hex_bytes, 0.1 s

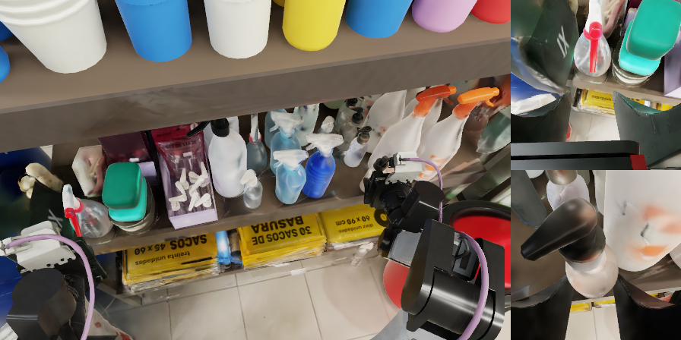R 314 764 406, -8 31 95, 100 1 8, 42. L -321 638 180, -38 36 85, 91 0 41, 47. Camera 816, 2 87 49, 100 -2 0

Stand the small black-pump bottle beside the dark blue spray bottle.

84C79E7E08308267DBFFF80080080080080080073B
